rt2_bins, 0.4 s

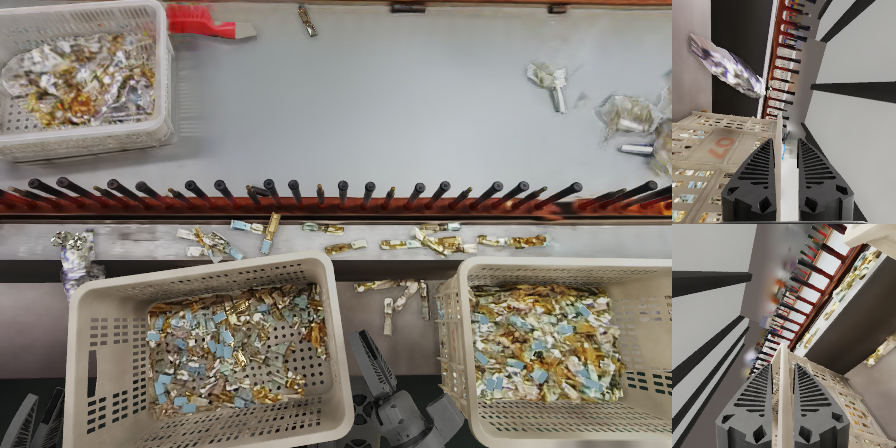R 296 -156 293, 88 46 -15, 6 -41 -91, 38. L 190 425 279, 98 -20 8, -4 20 98, 43. Camera 329 -97 1004, 27 -2 -96, 0 -100 2

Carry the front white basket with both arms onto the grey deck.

0 125 126 123 130 128 125 171 128 128 128 128 128 128 164
